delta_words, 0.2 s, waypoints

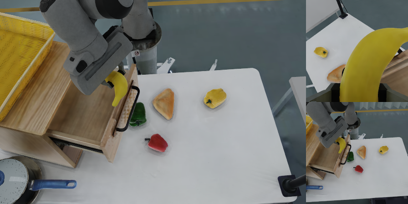R -125 638 435, 41 90 -17, -63 14 -76, 39. Camera 997, -2 88 48, 100 2 0

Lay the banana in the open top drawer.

R left 29 down 24 away 12 tipnear 5 ccw 5 tipright 1 close 4
